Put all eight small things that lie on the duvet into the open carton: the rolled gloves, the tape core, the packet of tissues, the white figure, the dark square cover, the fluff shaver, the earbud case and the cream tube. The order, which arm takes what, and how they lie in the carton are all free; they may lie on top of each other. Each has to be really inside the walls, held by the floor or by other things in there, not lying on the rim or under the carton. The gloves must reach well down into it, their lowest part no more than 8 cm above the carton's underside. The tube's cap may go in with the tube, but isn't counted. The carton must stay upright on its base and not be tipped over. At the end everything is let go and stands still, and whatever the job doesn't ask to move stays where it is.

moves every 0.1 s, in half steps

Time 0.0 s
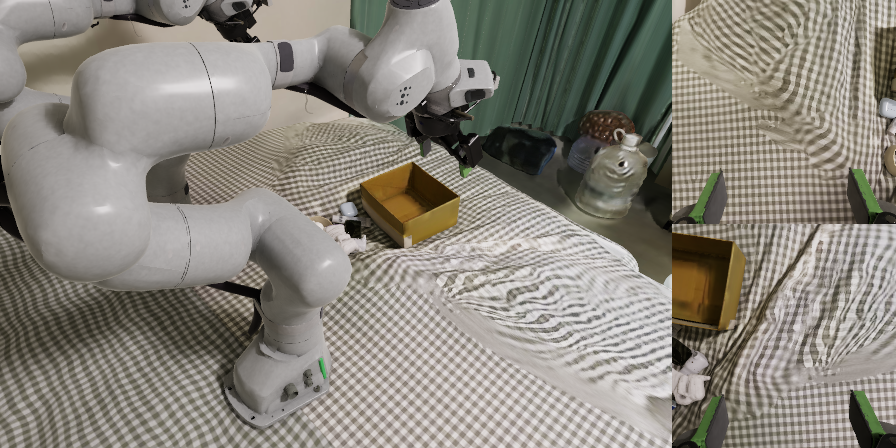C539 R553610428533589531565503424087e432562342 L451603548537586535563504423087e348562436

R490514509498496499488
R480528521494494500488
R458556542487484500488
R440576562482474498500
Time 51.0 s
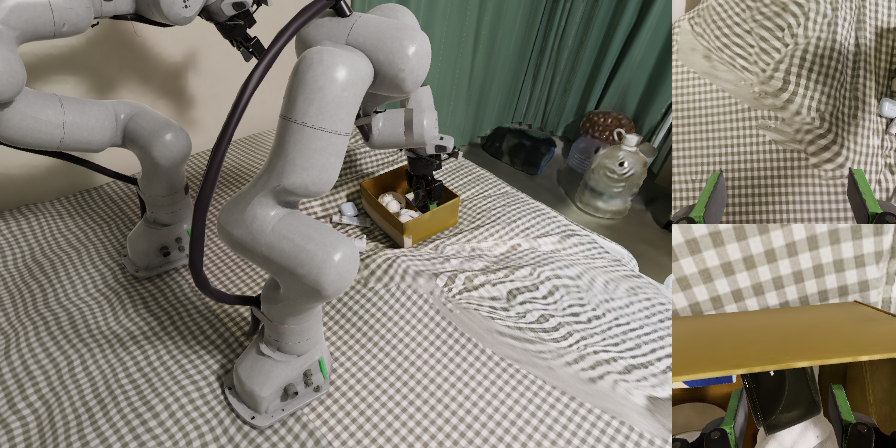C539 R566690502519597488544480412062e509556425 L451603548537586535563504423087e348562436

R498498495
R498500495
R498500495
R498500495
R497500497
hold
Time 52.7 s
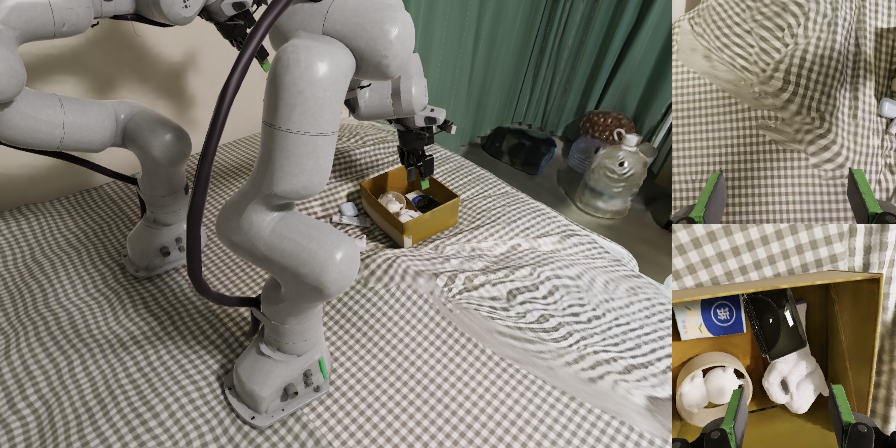C539 R556669501521597486536479409062e499546416 L451603548537586535563504423087e348562436

R335478446503538503500
R331512438501542503500
R335540438501544503500
R342558442503544503500
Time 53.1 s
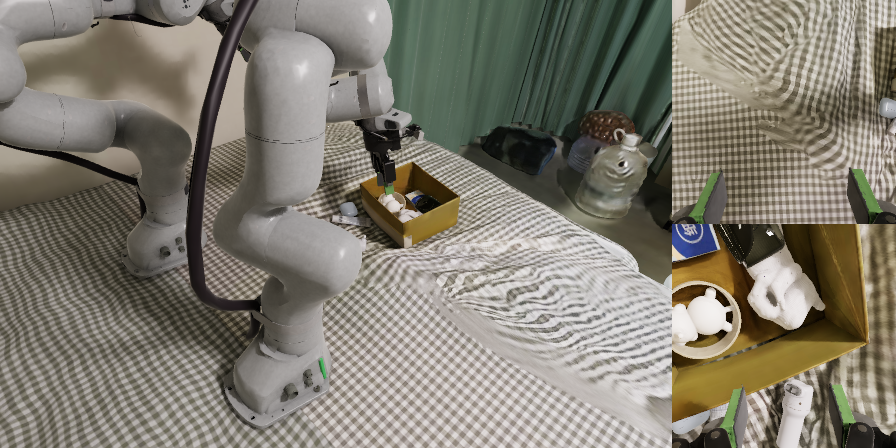C539 R532670492519596481516478404062e490541409 L451603548537586535563504423087e348562436

R352572450503542503500
R358580456506540502500
R374576466505534504500
R387570473505528504500
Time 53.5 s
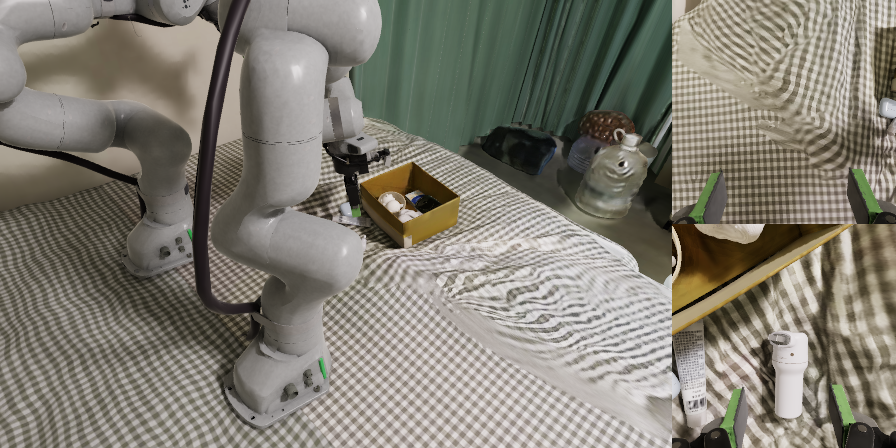C539 R513681484518596478498478402062e486540409 L451603548537586535563504423087e348562436

R414556487505520504500
R432546495504516506500
R457532508504510506500
R473522516502508505500
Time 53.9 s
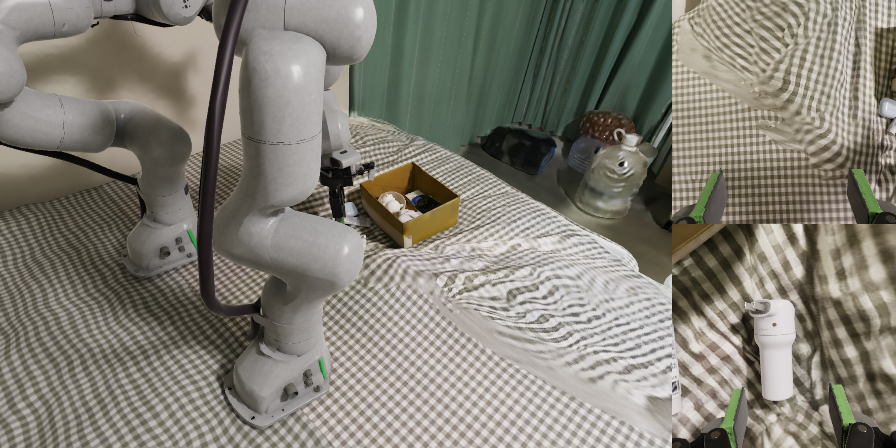C539 R504686480517596478492479402062e485540409 L451603548537586535563504423087e348562436

R481516519502506507500
R484516522502504507500
R484516522502504507500
R484516522502504507500
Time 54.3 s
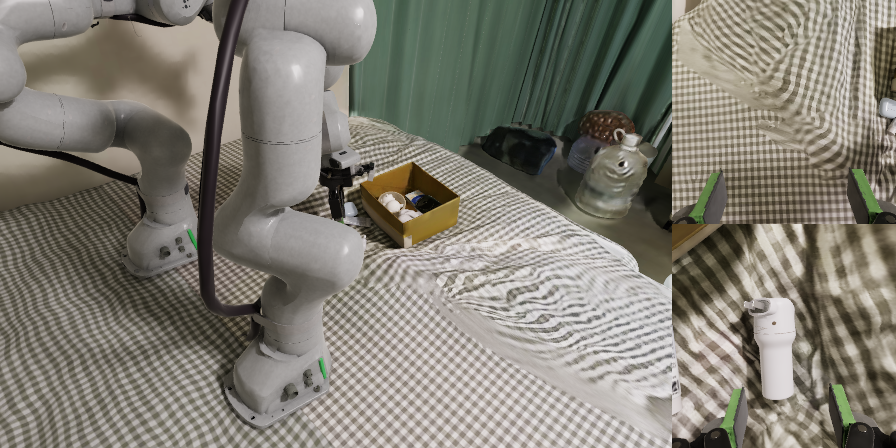C539 R504687480517596479492480402062e485541410 L451603548537586535563504423087e348562436

R484514520502504507500
R490510518
R495506513
R499502508
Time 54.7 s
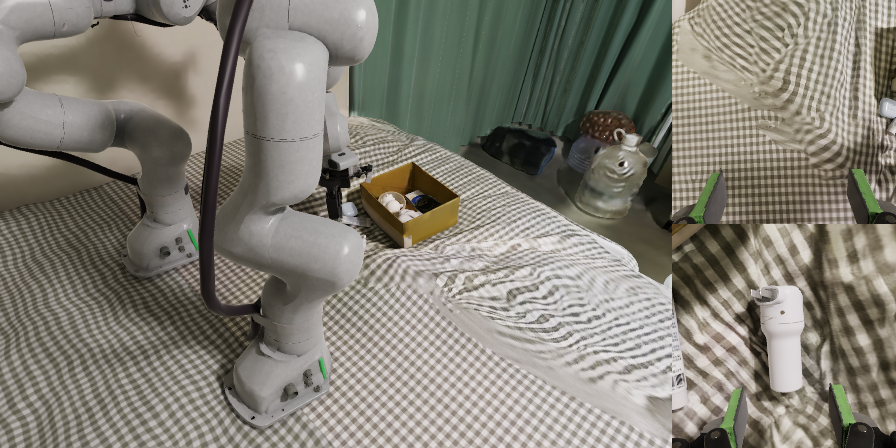C539 R502689482514597479490480402062e486541412 L451603548537586535563504423087e348562436

hold
hold
R503496497
R501496496
R501496496
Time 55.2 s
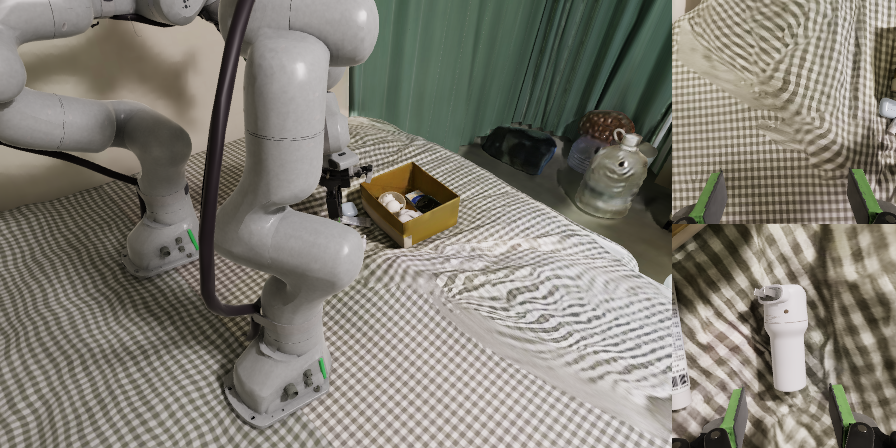C539 R502689483513597479490480402062e486542412 L451603548537586535563504423087e348562436

R501496496
R501496496
R501496496
R501496496
R501496496
R503514492
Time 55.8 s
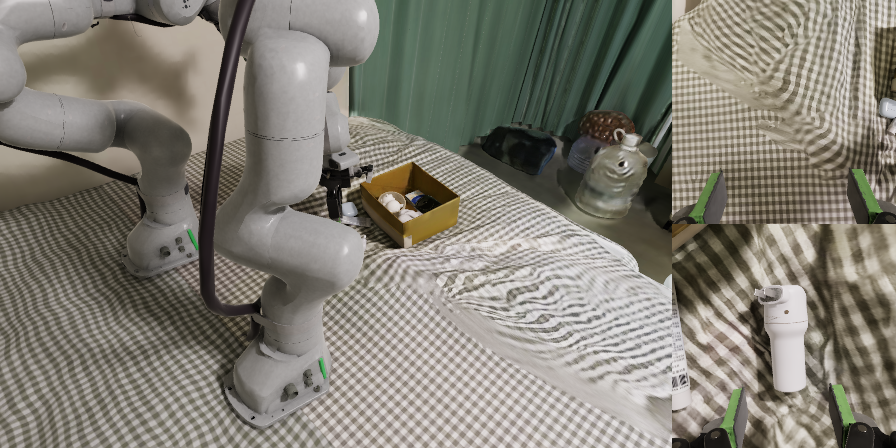C539 R502689483513597479490480402062e486542413 L451603548537586535563504423087e348562436

R507532487
R510554484
R512572483
R516576484
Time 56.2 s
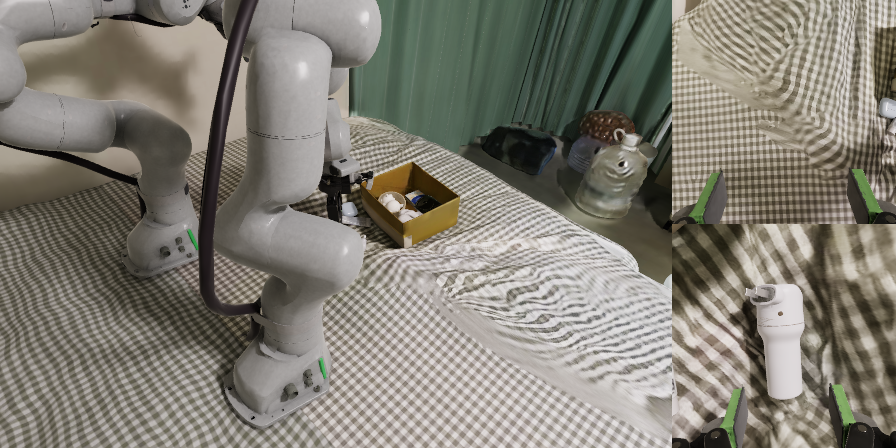C539 R502694480512597479491480402062e488543414 L451603548537586535563504423087e348562436

R519570490
R518562491500498494500
R517556493500500494500
R517552495501500492500
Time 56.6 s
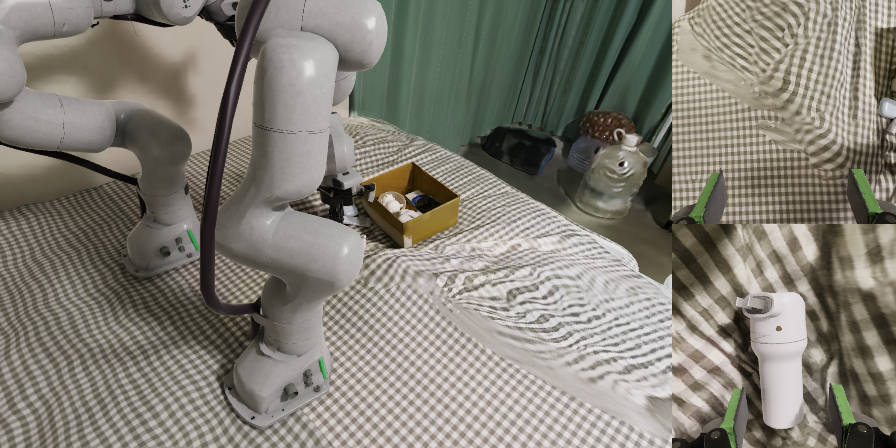C539 R503701478511597478491479403062e490546419 L451603548537586535563504423087e348562436

R515550495501500492500
R513538498502500494500
R510528501502500494500
R509520503500500494500
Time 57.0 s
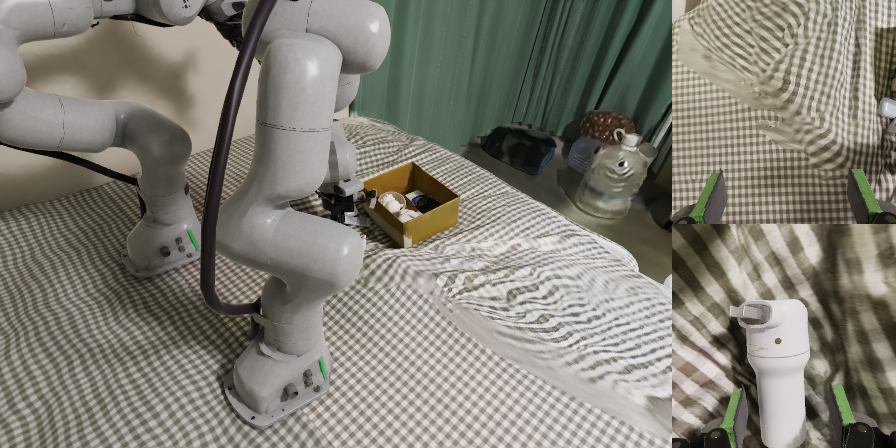C539 R504705478511597478491479403062e492547422 L451603548537586535563504423087e348562436

R509514503501500492500
R509514503501500492500
R509514503501498492500
R505512504
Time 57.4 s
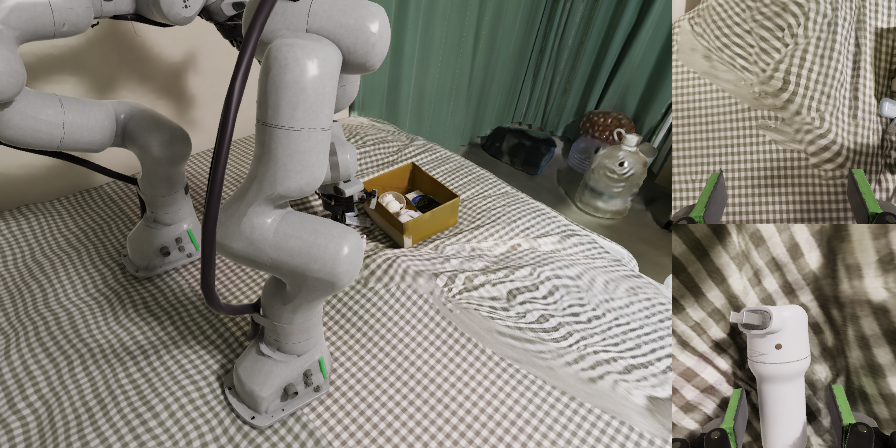C539 R505706478513597479491480402062e492548423 L451603548537586535563504423087e348562436

R503510503
R501506504
R501502504
hold
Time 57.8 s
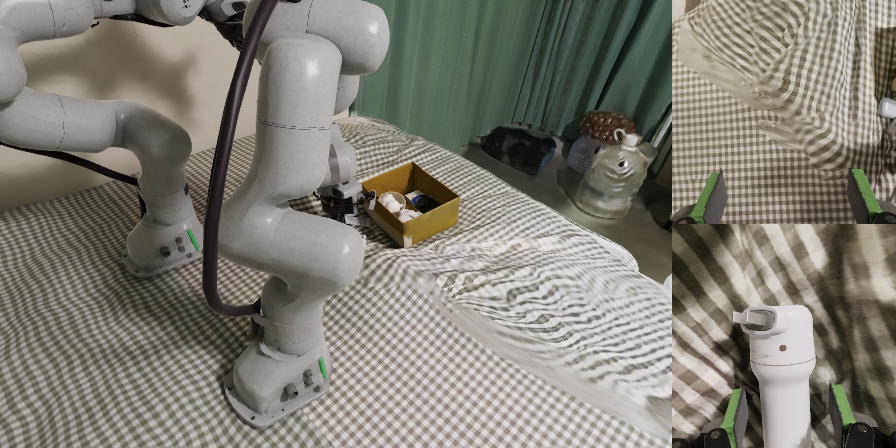C539 R505707478514597479491480402062e492549424 L451603548537586535563504423087e348562436

hold
hold
hold
hold
R501498498500500500460
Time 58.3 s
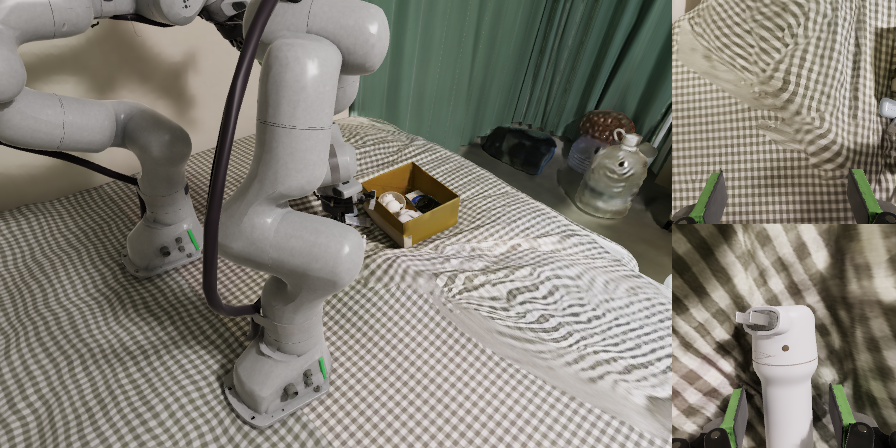C539 R505707478515597479491480402062e492549424 L451603548537586535563504423087e348562436

R501498498500500500460
R501498498500500500460
R501498498500500500460
R501498498500500500460
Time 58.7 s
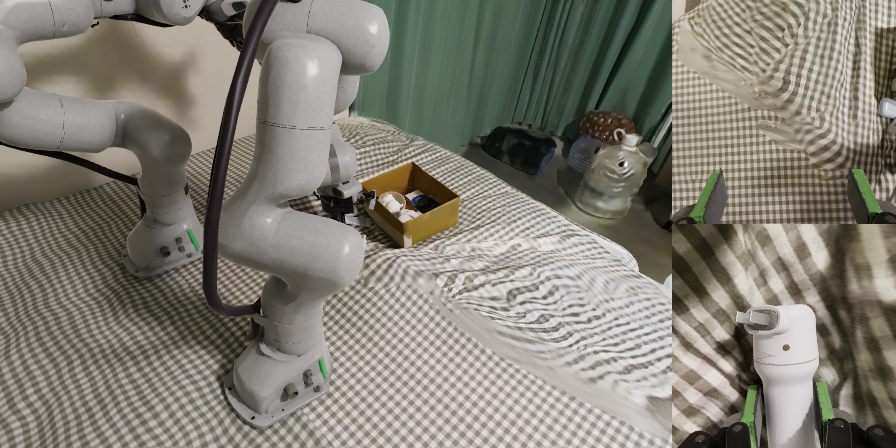C539 R505707478515597479491480402041e492549424 L451603548537586535563504423087e348562436

R501498498500500500460
R500484500500500500460
R499470504
R500440506
R500408511501498503490
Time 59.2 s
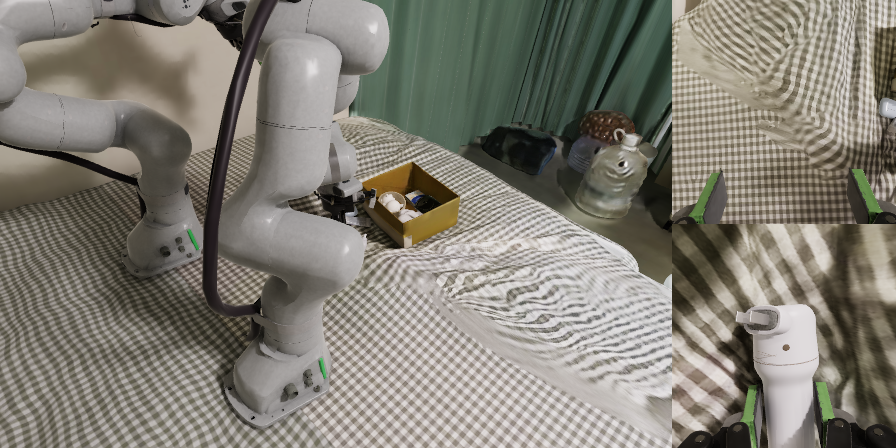C539 R505705479515597480491481402041e491548422 L451603548537586535563504423087e348562436

R505364510503494503490
R508330507506490506490
R524310511508484507490
R534306512510480508490
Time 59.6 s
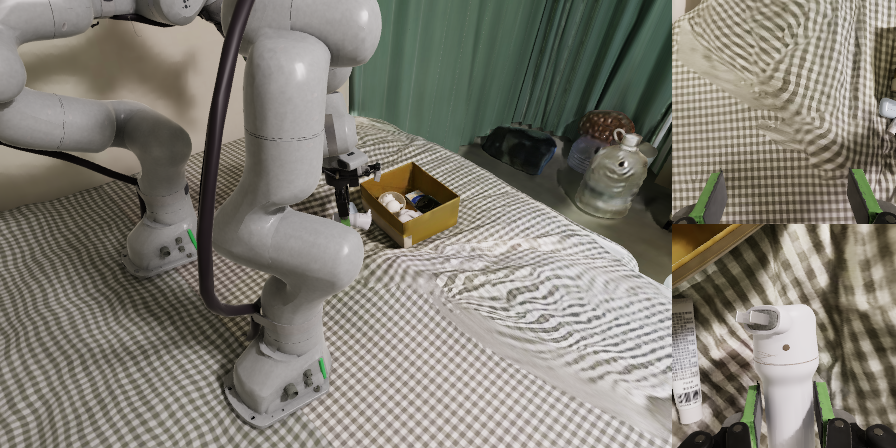C539 R509685484515597483496484401041e487541410 L451603548537586535563504423087e348562436

R560332528512476508490
R580362545513476511490
R604410566515474512490
R620448580512474513490
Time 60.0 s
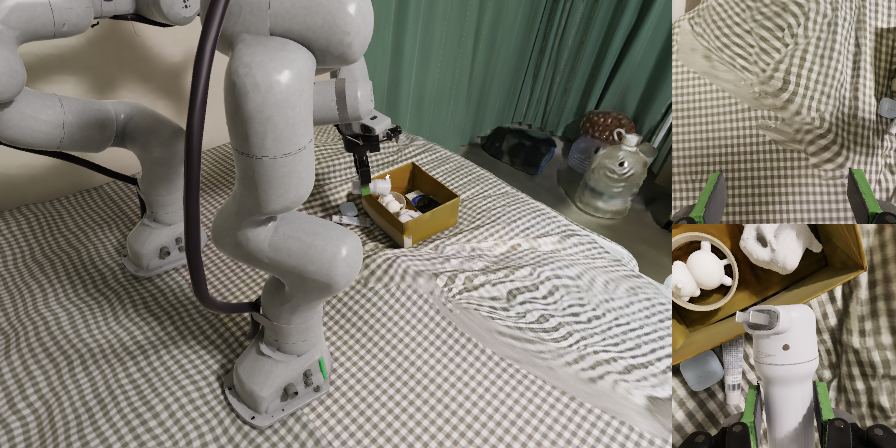C539 R523665491517598493509492401041e484537399 L451603548537586535563504423087e348562436

R618482586511476512490
R613508595510478514490
R590534593510482514490
R573550587508484513490
